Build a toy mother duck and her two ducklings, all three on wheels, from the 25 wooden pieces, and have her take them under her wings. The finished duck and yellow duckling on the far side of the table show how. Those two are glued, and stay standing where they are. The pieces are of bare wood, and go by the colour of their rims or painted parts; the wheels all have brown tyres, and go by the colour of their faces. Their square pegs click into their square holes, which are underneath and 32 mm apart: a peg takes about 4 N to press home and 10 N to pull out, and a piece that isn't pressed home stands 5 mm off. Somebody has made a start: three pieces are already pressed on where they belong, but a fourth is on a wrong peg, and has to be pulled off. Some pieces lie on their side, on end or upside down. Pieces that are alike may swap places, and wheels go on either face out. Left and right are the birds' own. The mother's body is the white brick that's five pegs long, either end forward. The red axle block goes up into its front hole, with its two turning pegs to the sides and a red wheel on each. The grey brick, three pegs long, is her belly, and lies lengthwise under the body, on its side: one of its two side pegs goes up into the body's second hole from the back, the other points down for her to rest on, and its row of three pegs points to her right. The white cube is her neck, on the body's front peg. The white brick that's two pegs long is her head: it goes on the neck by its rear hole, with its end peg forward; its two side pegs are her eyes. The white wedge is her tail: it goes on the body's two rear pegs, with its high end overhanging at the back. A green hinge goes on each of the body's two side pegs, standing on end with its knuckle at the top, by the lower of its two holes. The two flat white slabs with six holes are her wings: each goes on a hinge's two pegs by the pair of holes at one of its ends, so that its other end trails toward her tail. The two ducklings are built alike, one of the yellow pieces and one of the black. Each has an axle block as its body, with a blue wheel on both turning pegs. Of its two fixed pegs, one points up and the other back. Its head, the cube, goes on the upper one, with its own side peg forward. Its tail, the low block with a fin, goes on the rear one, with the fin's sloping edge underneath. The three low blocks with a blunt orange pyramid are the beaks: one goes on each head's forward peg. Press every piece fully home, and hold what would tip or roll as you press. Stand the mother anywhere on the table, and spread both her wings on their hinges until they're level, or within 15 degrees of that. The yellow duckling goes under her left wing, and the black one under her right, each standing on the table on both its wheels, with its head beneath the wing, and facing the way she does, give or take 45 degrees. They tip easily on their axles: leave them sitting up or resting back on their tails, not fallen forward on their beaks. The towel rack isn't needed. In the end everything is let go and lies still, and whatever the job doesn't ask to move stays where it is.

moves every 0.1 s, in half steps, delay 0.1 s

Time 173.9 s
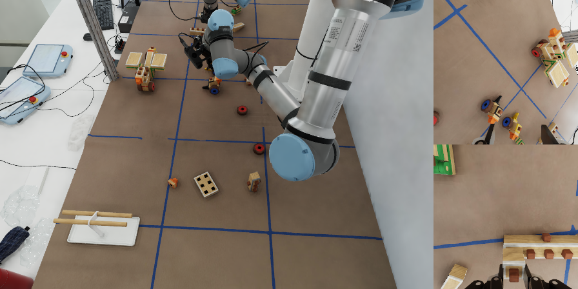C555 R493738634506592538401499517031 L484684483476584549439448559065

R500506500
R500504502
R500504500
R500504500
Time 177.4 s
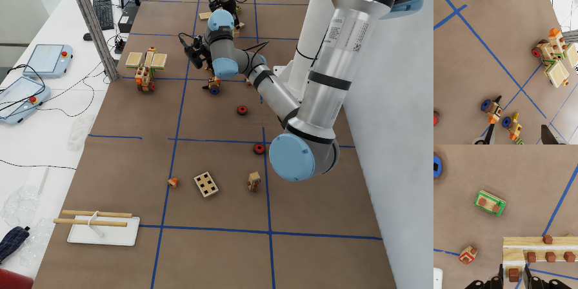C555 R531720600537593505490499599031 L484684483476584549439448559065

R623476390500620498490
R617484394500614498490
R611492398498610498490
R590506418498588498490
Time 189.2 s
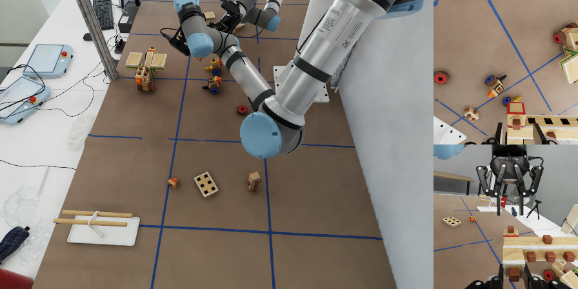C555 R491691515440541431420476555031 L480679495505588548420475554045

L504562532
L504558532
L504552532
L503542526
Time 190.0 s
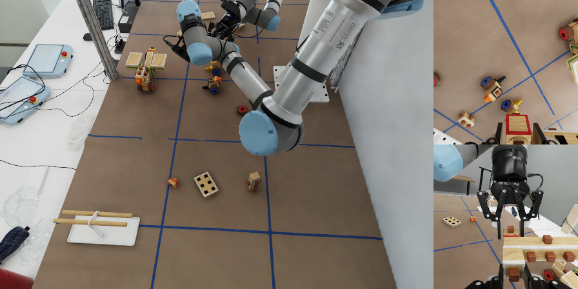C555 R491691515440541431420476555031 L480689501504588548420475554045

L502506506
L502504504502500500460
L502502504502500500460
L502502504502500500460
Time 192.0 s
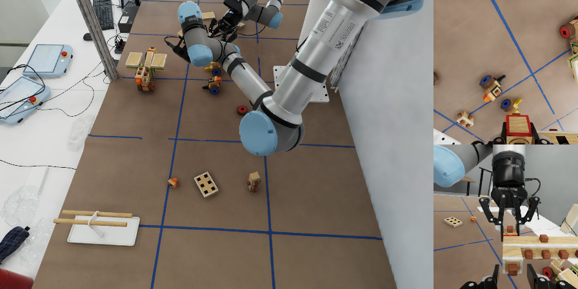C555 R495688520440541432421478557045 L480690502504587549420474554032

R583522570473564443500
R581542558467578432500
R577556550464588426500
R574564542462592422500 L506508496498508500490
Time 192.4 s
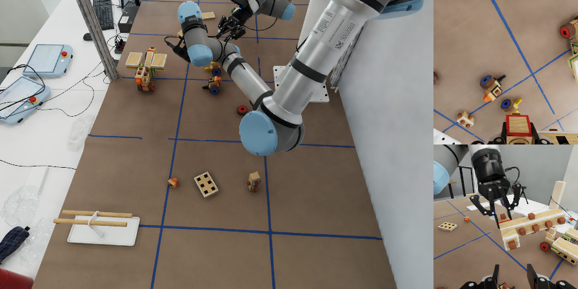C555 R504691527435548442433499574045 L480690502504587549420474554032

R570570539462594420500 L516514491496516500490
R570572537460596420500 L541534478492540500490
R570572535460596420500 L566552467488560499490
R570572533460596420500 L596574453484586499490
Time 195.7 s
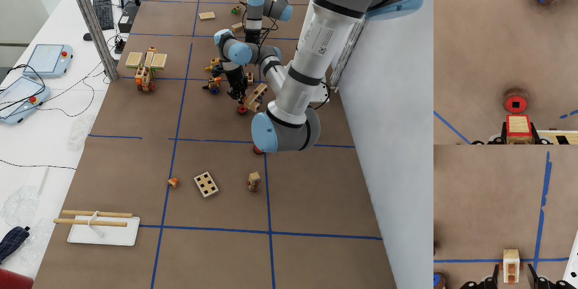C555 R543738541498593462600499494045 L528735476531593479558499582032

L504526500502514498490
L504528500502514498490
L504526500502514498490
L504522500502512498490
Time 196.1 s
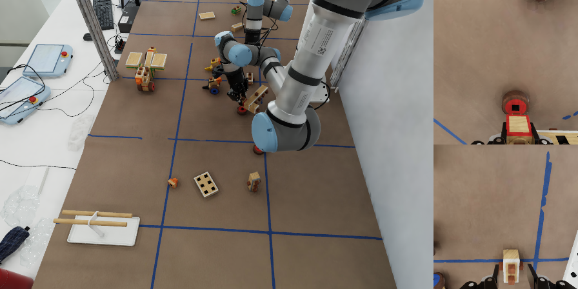C555 R543738541498593462600499494045 L529738476531593478562498579032

L502516500500508498490
L502510500
L500506500
hold
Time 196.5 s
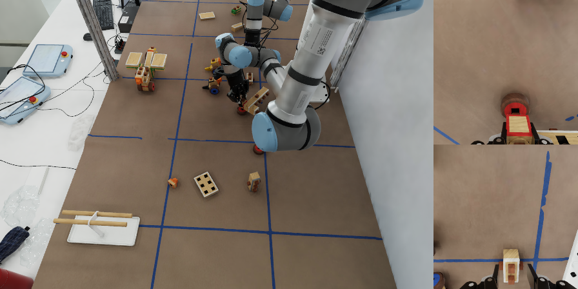C555 R543737541498593462600499494045 L529740476531592477565498576032

hold
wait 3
L500502498502492502490
L502502498502484502490
L502504498502476502490
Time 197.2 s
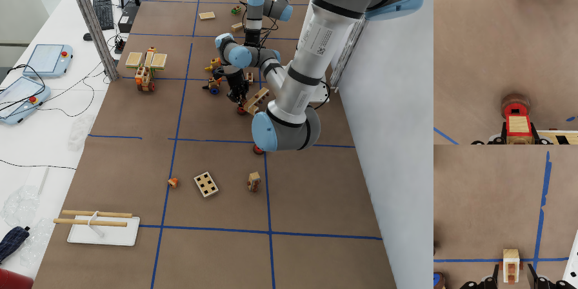C555 R543737541498593462600499494045 L529740476531592477564498576032

L500504500502472502490
L498504500502476502490
L498504500502484502490
L498504498500490502490
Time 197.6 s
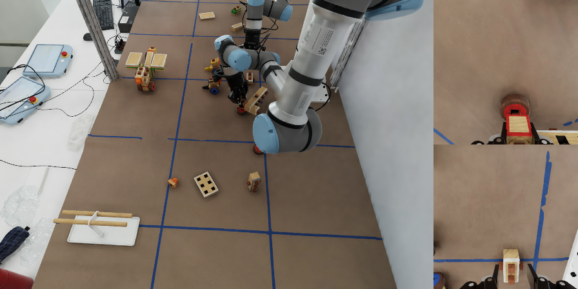C555 R543737541498593462600499494045 L530741476532593481557498582032

L498506498
L498506498
L498506498
L498506498
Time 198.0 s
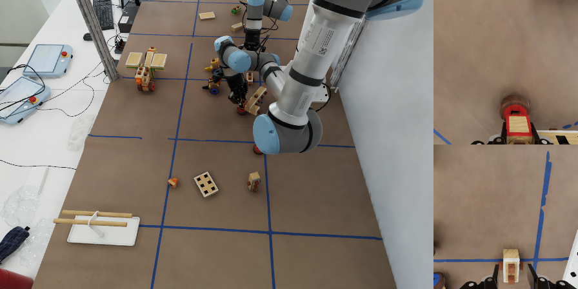C555 R543737541498593462600499494045 L529742476532593482554498584032

L498504498
L500504498
L500504498
L500504498
L500506500
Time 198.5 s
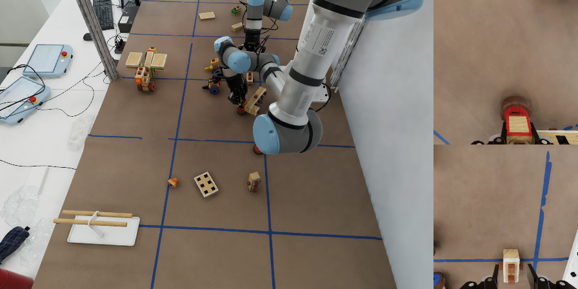C555 R543737541498593462600499494045 L529742476532593482554498584032

L500506500
L500506500
L500506500
L500506500
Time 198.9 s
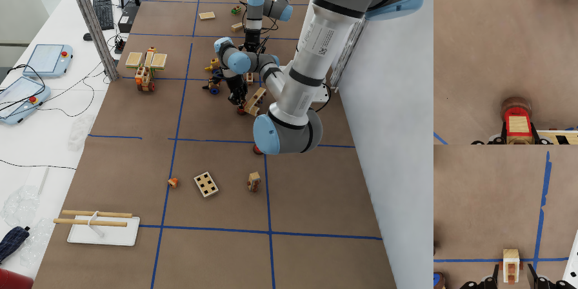C555 R543737541498593462600499494045 L529743476532593482554498584032

L500506500
L500504500
L500504500
L500504500
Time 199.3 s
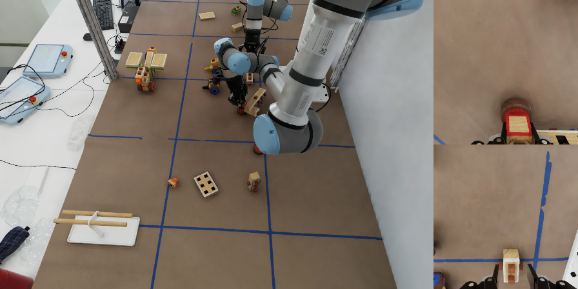C555 R543737541498593462600499494045 L529744476532593482554498584032

L500504500
L500504500
L500504500
hold
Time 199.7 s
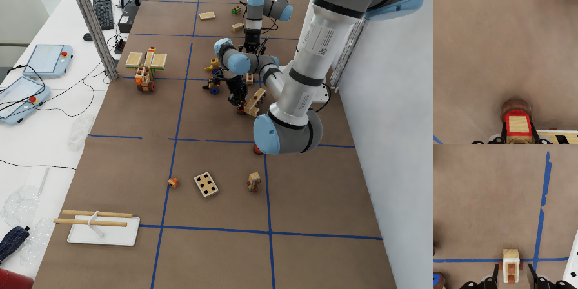C555 R543737541498593462600499494045 L529744476532593482554498584032

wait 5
R500508494
R500516490500498502500
R499530482
R499544474
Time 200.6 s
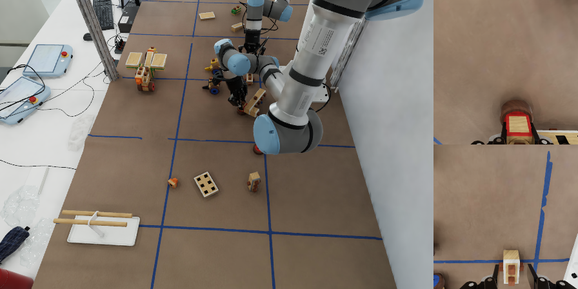C555 R543739541498593462600500495045 L529745476532593482554498584032

R499554472
R499560470
R499556472
R499550474
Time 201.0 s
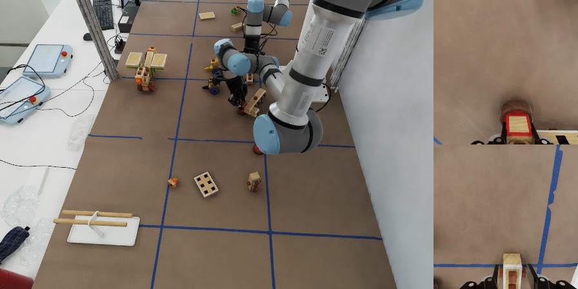C555 R542745538498593462600500495045 L529744476532593482554498584032

R499540480
R501530484
R501522488
R502514490
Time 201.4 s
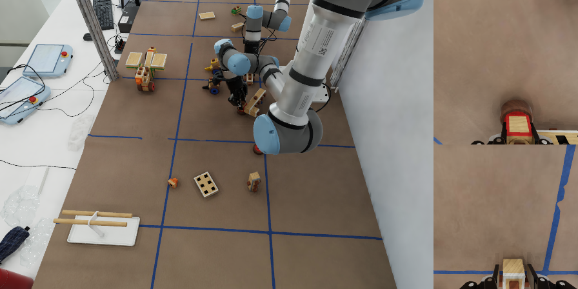C555 R542750536498593462600500495045 L529744476532593482554498584032

R500508492
R500504494
R500500496498500500460
R500498498498500500460
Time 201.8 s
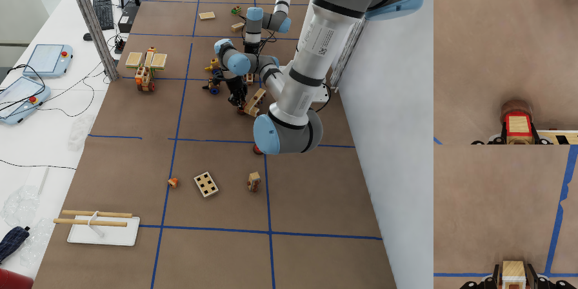C555 R542751535498593462600500495045 L529744476532593482554498584032

R500498498498500500460
hold
R500500500500500500468
R500500500500500500468
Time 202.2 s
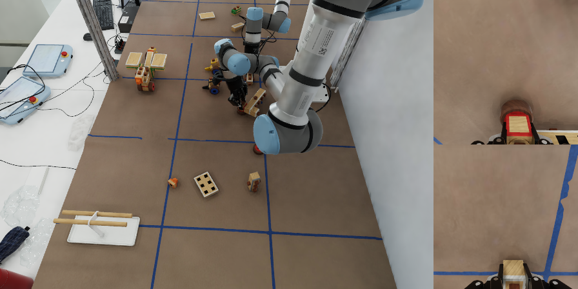C555 R542751535498592462600500495032 L529744476532593482554498584032

R500496502502500500468
R500490500
R500470502
R500450500500498502490
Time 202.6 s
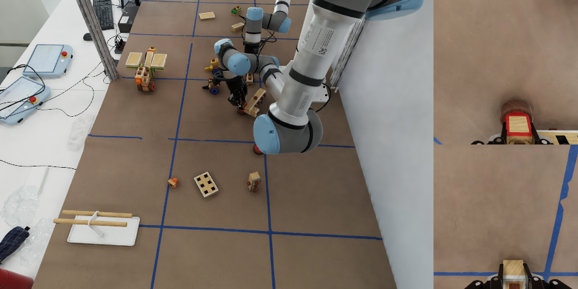C555 R542751535498592462600500495032 L529744476532593482554498584032

R498418502498494510490 L500496500
R496392506497490520490 L500492500
R493364512494482540490 L500472500
R493342516491474557490 L500454502
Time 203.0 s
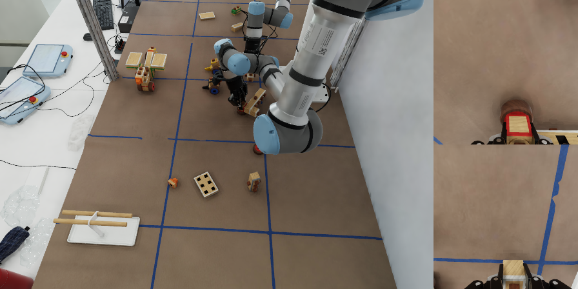C555 R542743535495592462600504497032 L529744476532593482554498584032

R491328524490464579490 L493428518504488498490
R489318529487456595490 L488408537506478496490
R488328533485450607490 L475396571510456494490
R488338535483448613490 L465388602514438491490
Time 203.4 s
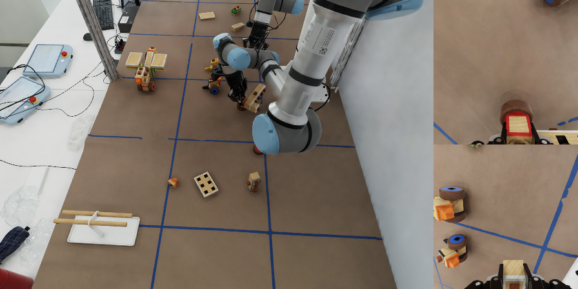C555 R541724538475586455594533510032 L528737478533593484550497586032

R488360537484448617490 L454390632517420489490
R488378539484448617490 L445394653519408487490
R486404539484448619490 L438400667521400485490
R484428541486448619490 L434404673523396485490
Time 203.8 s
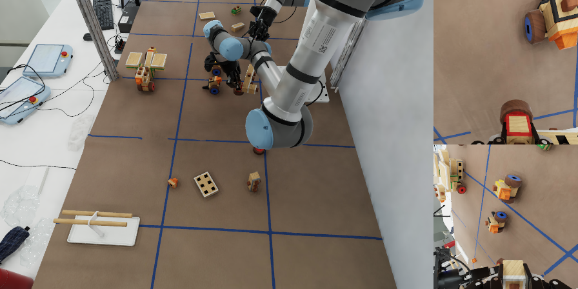C555 R540706541450563440563573525032 L523724492539592502522489597032

R471456531485452611490 L434408673523396483490
R461476524487456603490 L436410671523396483490
R459492512490468577490 L443420651519408485490
R458496500492480550490 L450430633517418487490
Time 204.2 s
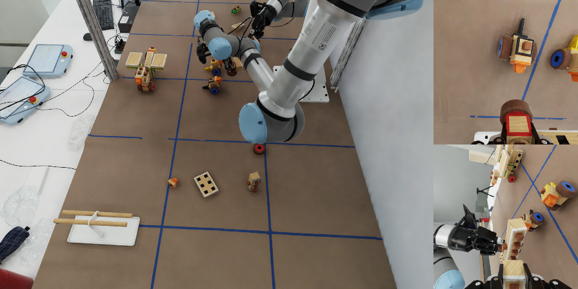C555 R537700544442533425518594528032 L515713514538588528478480595032

R466500496495490530490 L463446600513438489490
R474500493499496516490 L472460575510454492490
R482500493500498508490 L480474549508470496490
R490498494 L487484529504482498490
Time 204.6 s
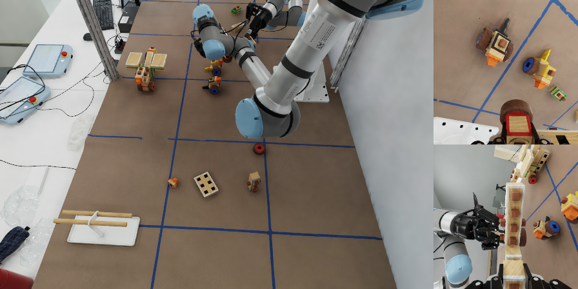C555 R533700544443522421501596526032 L511706527532585543451476584032

R494498496 L493492514502490498490
R496498498 L496496508
L498498504
hold
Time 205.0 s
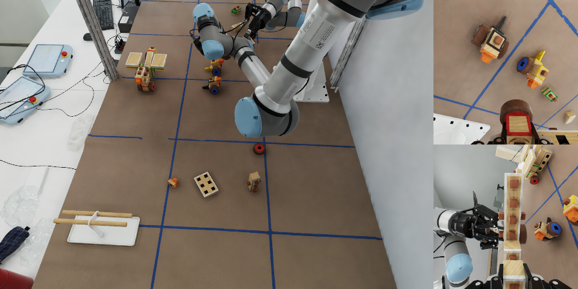C555 R532700544443522421499596527032 L510705529530584546446475581032

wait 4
R498500500
R498502498498500500490
R496502498496500502490
R494504498
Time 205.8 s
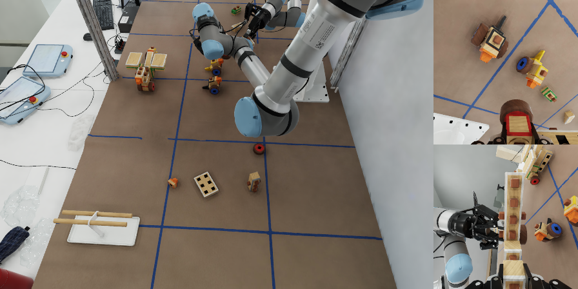C555 R532700543443521421499596527032 L509704530530584546446475580032

R494504498494498502490
R494504498
R494502498
R494500498
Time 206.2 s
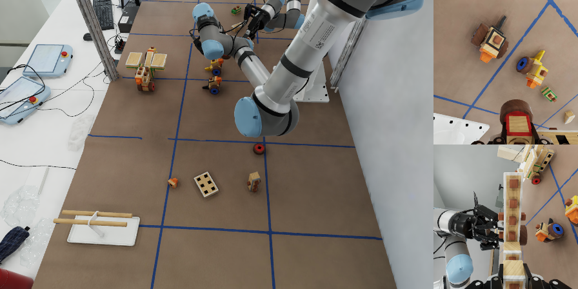C555 R531700543443519420498597525032 L509704530530584546446476580032

R494500498
R496500496
R496500496
R496500496
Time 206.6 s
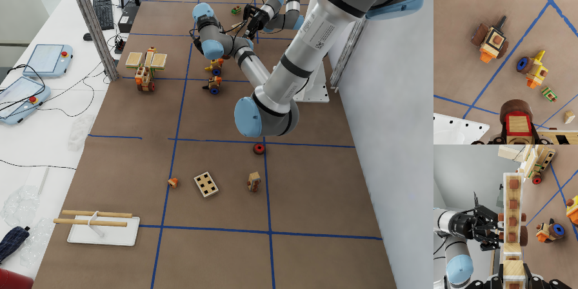C555 R530700543443519420498597524032 L509704530530584546446476580032

R494502496
R494502496
R494502496
R494500496
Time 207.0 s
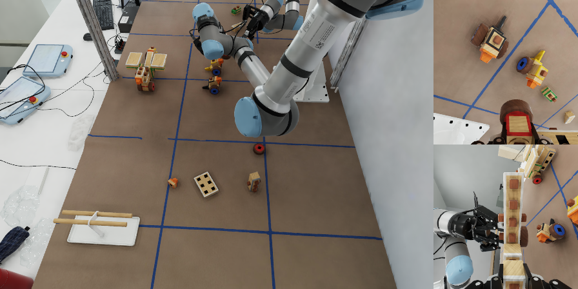C555 R530701543443519420498597524032 L509704530530584546446476580032

R494500496
R494500496
R494500496
R494502496
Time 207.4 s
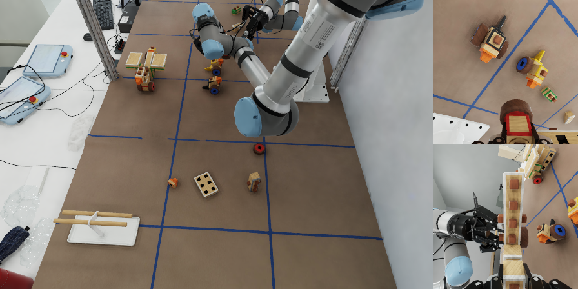C555 R529701542443519420498597524032 L509704530530584546446476580032

R494502496
R494502496
R492502496
R494500496
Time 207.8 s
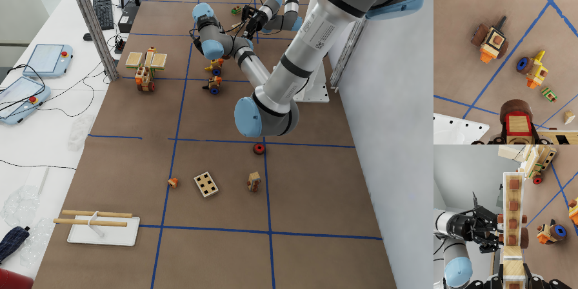C555 R528701542443519420498597524032 L509704530530584546446476580032

R494500496
R496500498
hold
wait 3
L502500500500502500514
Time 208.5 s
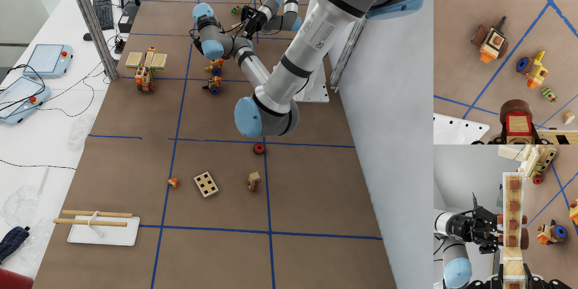C555 R528701541443519420498597524032 L509704530530584546446476580032

L502500500500502500513
L500500500500502500513
L500500500500500500513
L498494498500500500509
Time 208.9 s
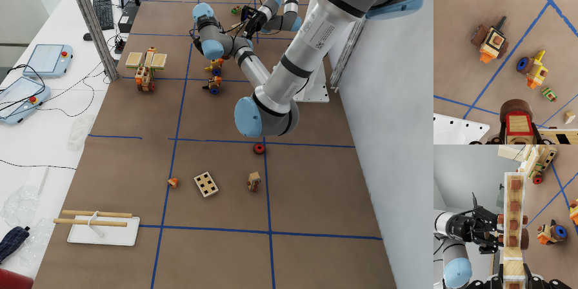C555 R528701541443519420498597524032 L509704530530584546446475581040

L496490496
L489472487
L483456477
L471444445496498502500
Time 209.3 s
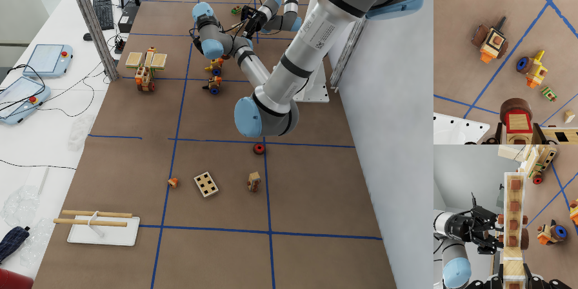C555 R528701541443519420498597524032 L509703529530584546446475581045

L460438416494496504500
R494500492502504498490 L446458374486492509500
R487502485504506494490 L436480341479488513500
R466506464507514482490 L431510315473486517500
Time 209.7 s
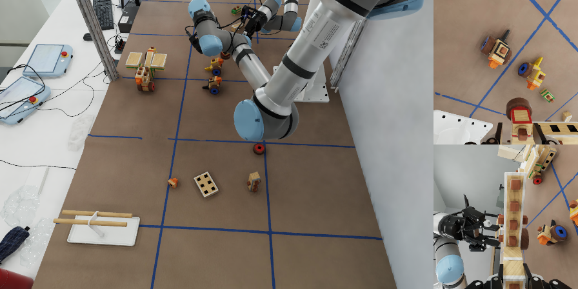C555 R527701541443519420498597524032 L505697520528585544445476580045

R449506442511522471490 L428530299469484522500
R428510423514530461490 L428546289467482522500
R415512408516538453490 L427552285465482522500
R416510410516538455490 L429556283465482522500
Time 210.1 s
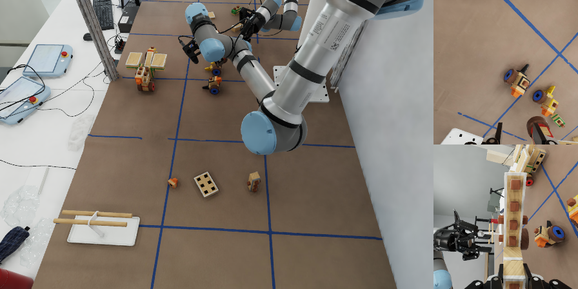C555 R522702535439529426510595528032 L496699497519592535442482579045

R422510416516536457490 L429558283465482524500
R437506435512528465490 L429558283465482524500
R454504452509522474490 L429558283463480524500
R470500469505514484490 L429558283463480524500
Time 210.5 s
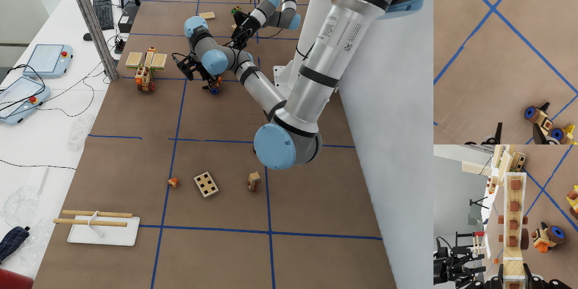C555 R512704525436544438531590531032 L488706472507597522438487577045

R483500481504508490490 L429558283463480522500
R492498490502504494490 L429558283465482522500
R496498494 L427558283465482522500
R498498496 L427560281465482524500
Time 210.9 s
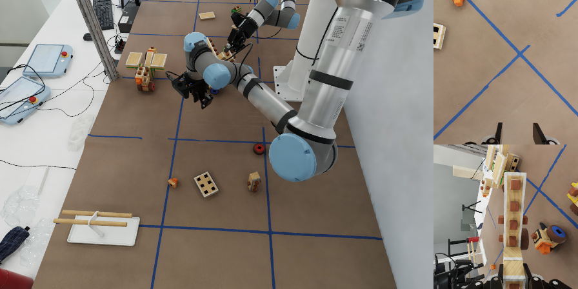C555 R510704522435549442538587531032 L479713446497600508433492573045

R500498498 L427560283465482524500
L429560283463482524500
L429558283463480524500
L430560287465482522500
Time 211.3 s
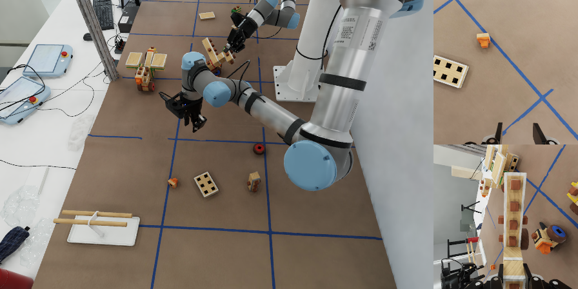C555 R509704522436550442539587531032 L470720421487599492428496569045

L432562291467482522500
L439562315471484519500
L444564335475486517500
L456560374481490511500
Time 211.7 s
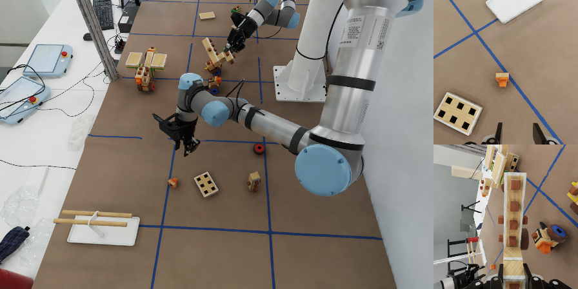C555 R509704522436550442539587531032 L462728396480595478423499564045

L465558408486492509500
L477548439492496504500
L484538463
L489524481
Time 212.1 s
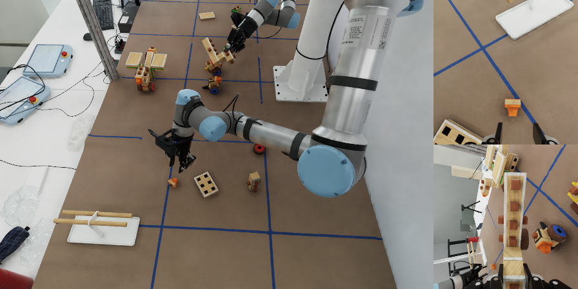C555 R509704522436549441538587531032 L458735384477593471421500561045

L494516490
L498510496
L500506498
hold
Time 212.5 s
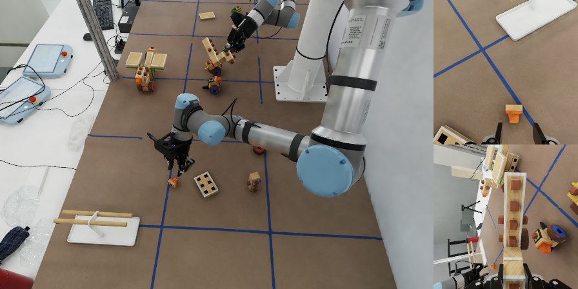C555 R509704522436549442538587531032 L457737382477593470421500561045

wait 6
L500508496
L500516492
L495532488
L493546484
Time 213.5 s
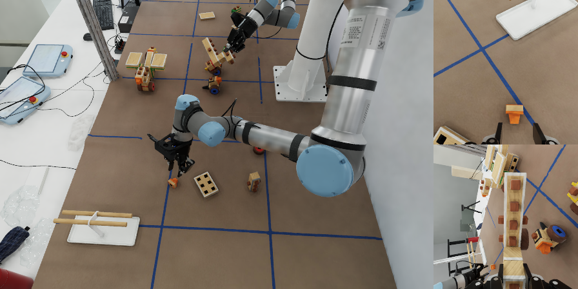C555 R509704522436550442538587531032 L457738381476593470421500561045

L489556481
L485560481
L485556483
L487550485
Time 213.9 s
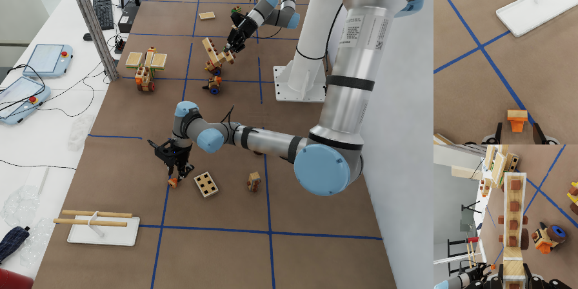C555 R509704522436550442538587531032 L456744379477593470421500561045

L489540488
L492530492
L494522494
L496514498
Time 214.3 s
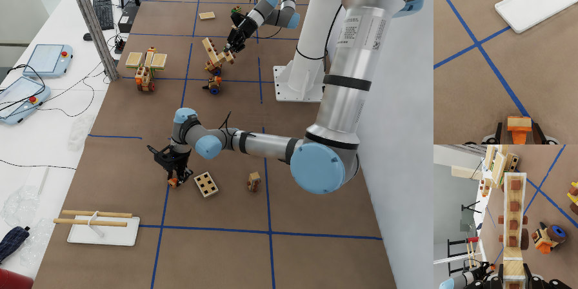C555 R509704522436550442538587531032 L455749377477593470421500561045

L496508500
L498504500
L498502502500500500460
L498500502500500500460
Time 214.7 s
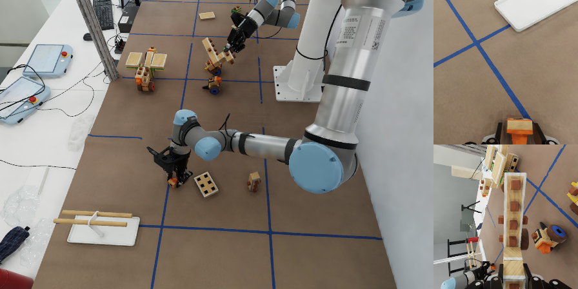C555 R509704522436550442538587531032 L454751377477593470421500561045

L498498502500500500460
L500498500
L500498500500500500468
L500498500500500500469
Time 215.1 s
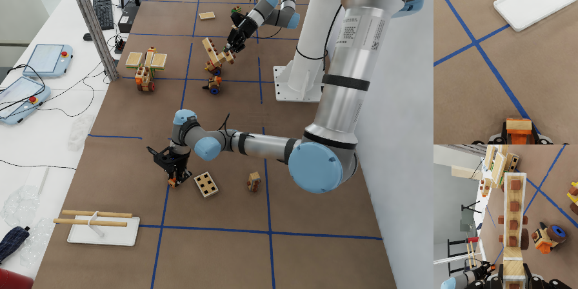C555 R509704522436550442538587531032 L454751377476593470421500561031

L500498500500500500469
L500494500
L500488500
L502468500
L502448500
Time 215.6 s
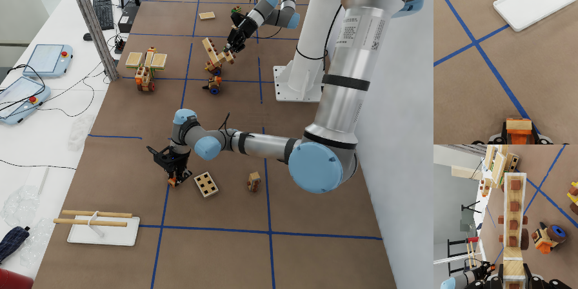C555 R509704522436550442538587531032 L454750378476593470421500561031

L515426525504514502490
L528410549508526502490
L551408592514548503490
L570412627518566503490
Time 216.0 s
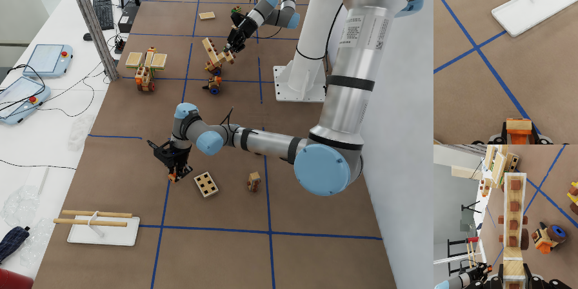C555 R509704522436550442538587531032 L456743380475593473424498565031

L586424656522582505490
L599436677526592505490
L605444687528596507490
L607450693528598507490
